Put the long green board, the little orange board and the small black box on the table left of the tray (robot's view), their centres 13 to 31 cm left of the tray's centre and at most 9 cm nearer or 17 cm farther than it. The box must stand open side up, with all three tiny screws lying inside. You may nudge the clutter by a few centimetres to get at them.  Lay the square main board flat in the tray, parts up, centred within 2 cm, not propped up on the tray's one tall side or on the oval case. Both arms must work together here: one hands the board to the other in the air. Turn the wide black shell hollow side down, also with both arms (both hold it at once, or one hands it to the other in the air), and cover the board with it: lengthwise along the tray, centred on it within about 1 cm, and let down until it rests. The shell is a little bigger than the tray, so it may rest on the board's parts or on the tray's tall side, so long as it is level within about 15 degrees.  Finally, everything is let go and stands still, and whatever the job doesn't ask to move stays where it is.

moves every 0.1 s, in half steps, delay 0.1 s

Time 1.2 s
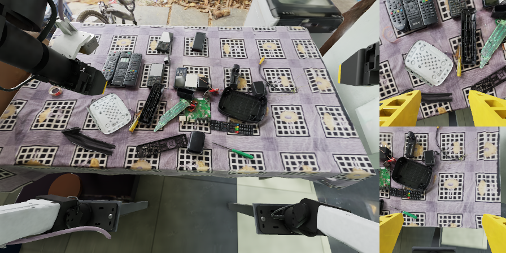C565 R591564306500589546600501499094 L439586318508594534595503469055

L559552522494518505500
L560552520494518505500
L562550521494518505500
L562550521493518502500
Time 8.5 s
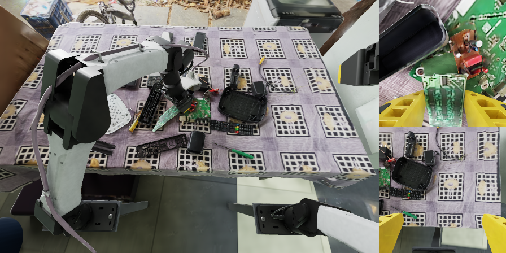C565 R591564306500589546600501499094 L493637334516599494565485425041

L502488507
L504488508
L504490505
L502492504
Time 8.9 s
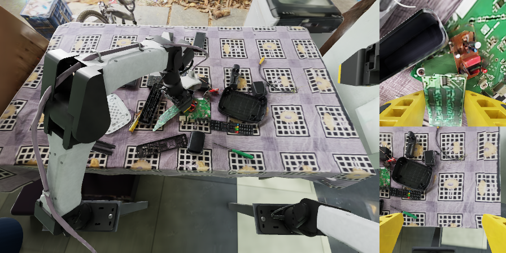C565 R591564306500589546600501499094 L493636334516599495565486425041

L500494503
L500496500
L500496500
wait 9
L510486487
L521476476
L518454476
L511438476501498498490
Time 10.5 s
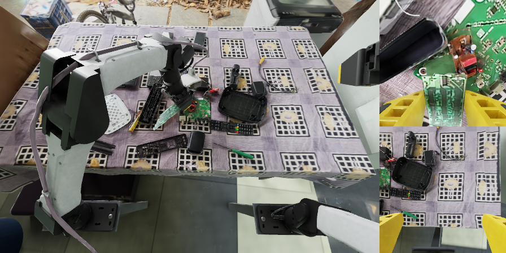C565 R591564306500589546600501499094 L494633334517599496565486425041

L488438489503492500490
L466438505504486501490
L442454507502482504490
L423472512501480506490
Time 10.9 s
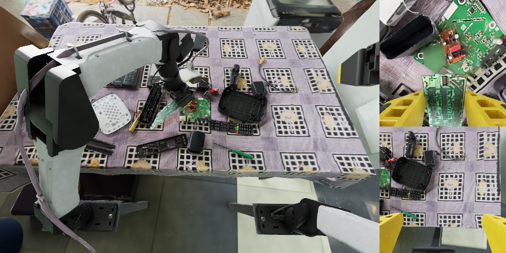C565 R591564306500589546600501499094 L492623332517598497567486427041

L410490510498480509490
L410498507498484509490
L411504505500486510490
L411504508501486508490
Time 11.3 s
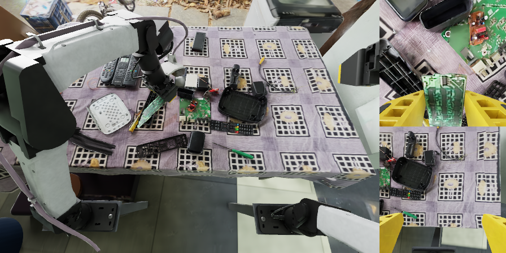C565 R591564306500589546600501499094 L478620334516599498575486435041

L413504512504488508490
L413504512504488508490
L413504509504490508490
L413506509503490510490
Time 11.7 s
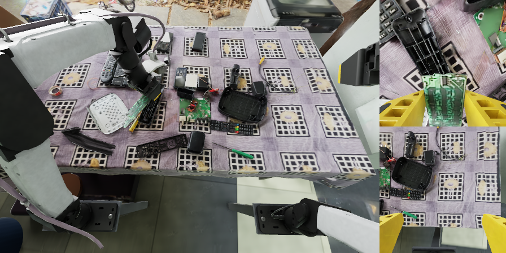C565 R591564306500589546600501499094 L464620335515599500581487443041

L413506509503490510490
L413506509503490510490
L413506509503490510490
L412506511503490510490
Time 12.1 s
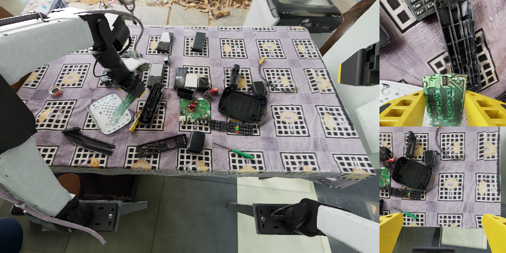C565 R591564306500589546600501499094 L451620337513599502586489450041

L413506509503490510490
L411508508503490510490
L412508507503490510490
L412506507501490508490
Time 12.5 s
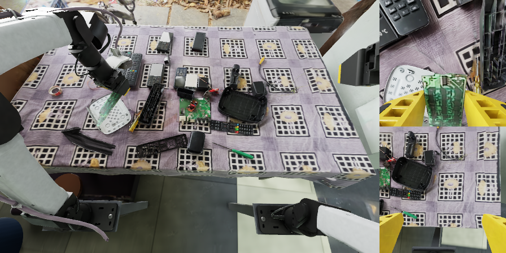C565 R591564306500589546600501499094 L436620339511599504590492458041

L412506507501490508490
L411506508501490508490
L413506509501492508490
L413506512501492508490
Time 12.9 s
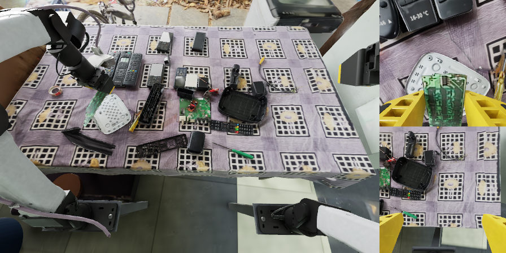C565 R591564306500589546600501499094 L422620340510599506594493466041

L414506515503490510490
L413506519502490511490
L411512518500490510490
L411516518498490509490
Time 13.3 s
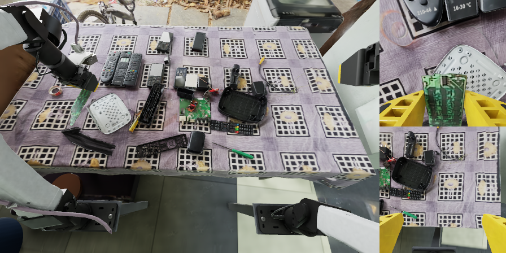C565 R591564306500589546600501499094 L409617341507599510596496474041

L410530513492490507490
L413538509490490507490
L417550510490488507490
L421560508491488506490
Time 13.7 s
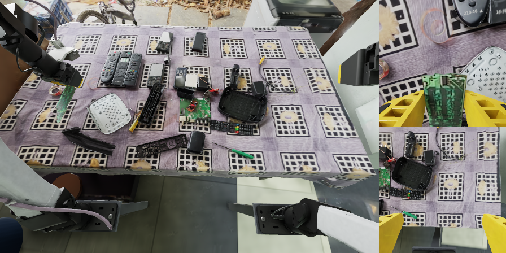C565 R591564306500589546600501499094 L394617344504599513598499482041

L435574506489488504490
L448578509489490504490
L464576508488494503490
L477558508490496503490
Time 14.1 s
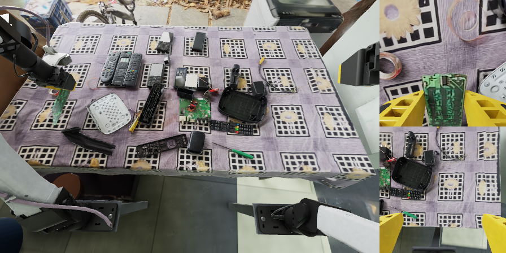C565 R591564306500589546600501499094 L385624344502599510599499489041

L480552507492496504490
L482550507492496504490
L484554505490494503490
L484558501490494503490
